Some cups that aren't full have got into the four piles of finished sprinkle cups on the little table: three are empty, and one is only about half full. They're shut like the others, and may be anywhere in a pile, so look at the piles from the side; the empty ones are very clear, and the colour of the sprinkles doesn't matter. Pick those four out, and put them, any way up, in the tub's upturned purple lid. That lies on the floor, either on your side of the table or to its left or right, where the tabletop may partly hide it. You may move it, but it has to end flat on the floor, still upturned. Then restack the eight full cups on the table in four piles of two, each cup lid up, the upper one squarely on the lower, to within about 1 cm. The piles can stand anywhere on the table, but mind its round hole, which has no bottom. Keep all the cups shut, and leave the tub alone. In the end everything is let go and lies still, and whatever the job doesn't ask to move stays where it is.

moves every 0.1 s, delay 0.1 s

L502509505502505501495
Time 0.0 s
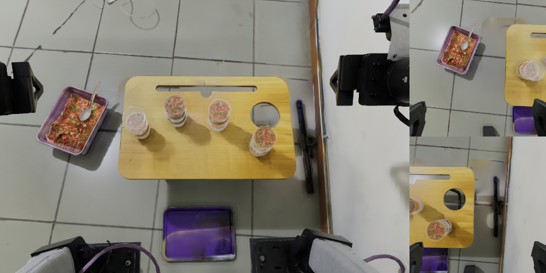C572 R563603308497588547600502503090 L423604303497589545600500507090

L503519509504511501495
L519534514503517501495
L534540518504521500500
L554536524505523500500
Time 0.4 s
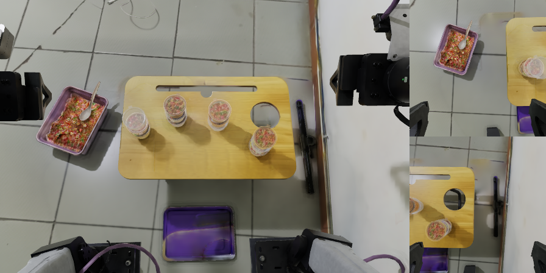C572 R563603308497588547600502503090 L426616305501590543600501496084

L568532528505523499500
L573525531506522499500
L572527532504519499500
L571531531502517499500
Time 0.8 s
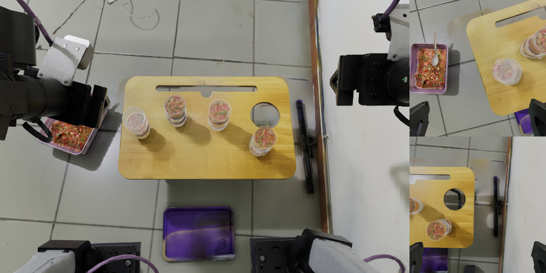C572 R563603308497588547600502503090 L447625311513590542595501469084

L572532530502517499500
L569534528502518499500
L565536526503519499500
L551538521502518499500
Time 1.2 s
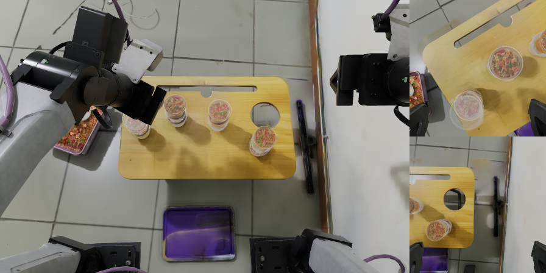C572 R563603308497588547600502503090 L473639319523590536585500447084

L540538517502517499500
L522534508500512499500
L511531500498509500500
L506520496498506500500
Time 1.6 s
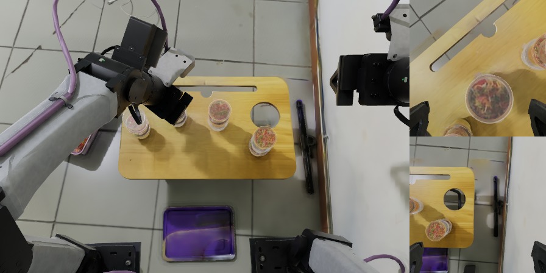C572 R563603308497588547600502503090 L481650323526591533577501437084

L506511497499504499500
L506505498500503498500
L505505497499503498500
L505505495498503499500
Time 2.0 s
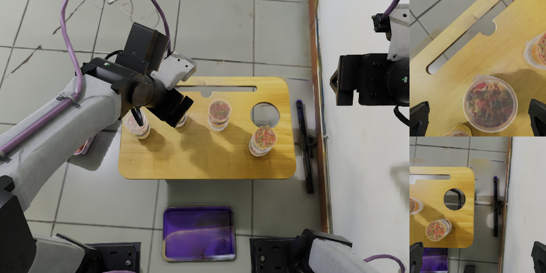C572 R563603308497588547600502503090 L482652323526590534576502436084

L504505495498502499500
L503505495
L502504496
L502503498
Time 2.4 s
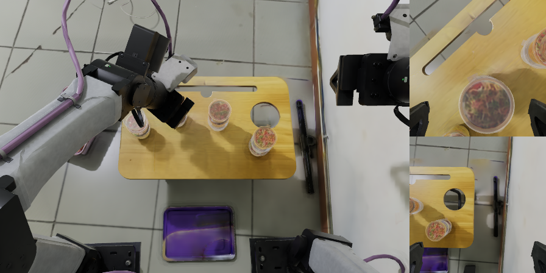C572 R563603308497588547600502503090 L482653322527591532575501434084

hold
hold
hold
hold
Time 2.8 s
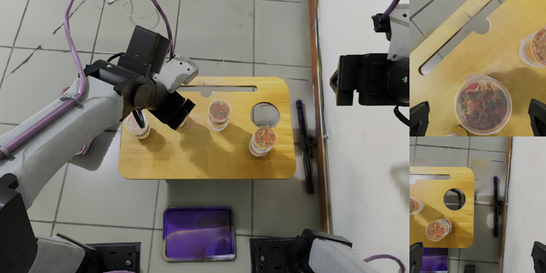C572 R563603308497588547600502503090 L483653322528591532575500434084

hold
L501510498500500500495
L502520497500500500495
L501524497500500500495
L501521500500500500495
L501509504502499499495
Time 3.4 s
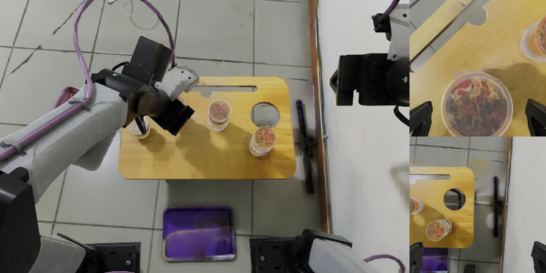C572 R563603308497588547600502503090 L483661320527592529575499433077

L502501506503499499495
L501498505502499499495
L500498503501499500495
L500499502501499500495
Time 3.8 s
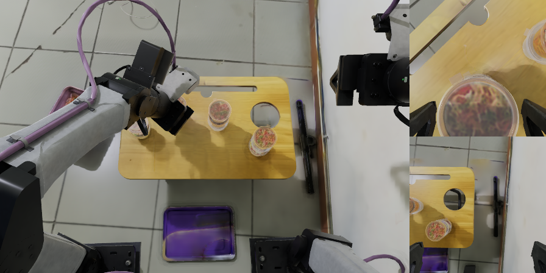C572 R563603308497588547600502503090 L483661321528591531575500433070

L500499502501499500495
L500499502501499500495
L499499501500499500495
L499499500500499500495
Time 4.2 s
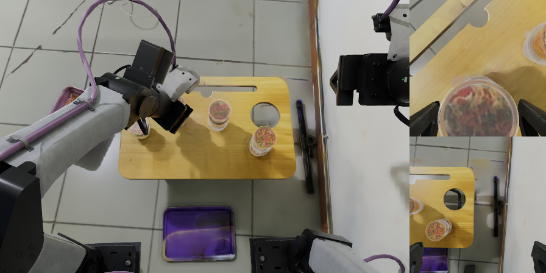C572 R563603308497588547600502503090 L483661321528591531575500433063

L499499500500499500495
L499500500500500500495
L499500500500500500495
L499500500500500500495
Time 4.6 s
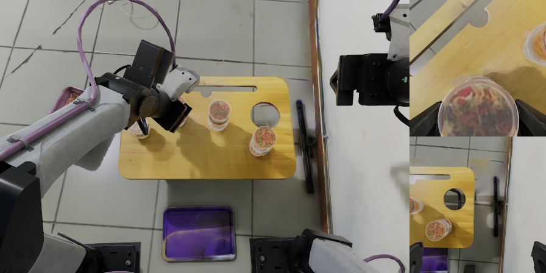C572 R563603308497588547600502503090 L483661321528591531575500434057

L499500500500500500495
L498487497499500501495
L496474494497500502495
L508466486499500501495
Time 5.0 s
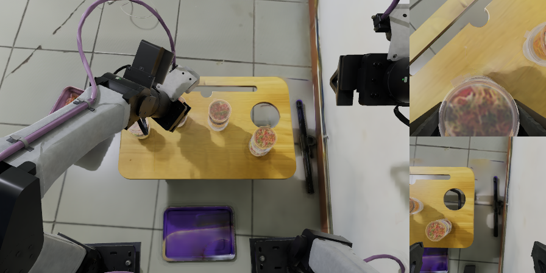C572 R563603308497588547600502503090 L483661320527592529575499434053

L521459480503500499495
L539469468506501497507
L549483461506502496500
L550512455505502496500
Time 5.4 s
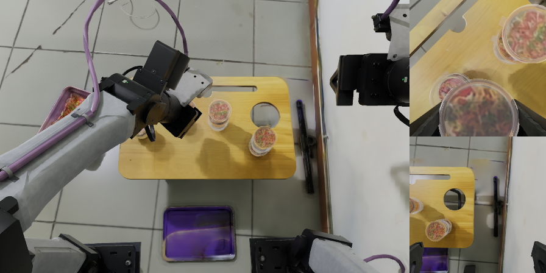C572 R563603308497588547600502503090 L492653313529591530572500431052

L548534455504502496500
L534544468504502497500
L526544482504501497500
L513538497503499498500
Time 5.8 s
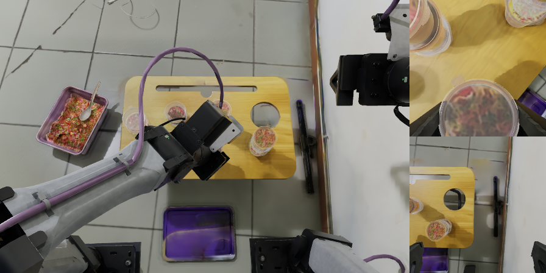C572 R563603308497588547600502503090 L506667293532591526565499424052

L503532503502498500500
L502515507503499499500
L503504507504499498500
L503498507504499498500
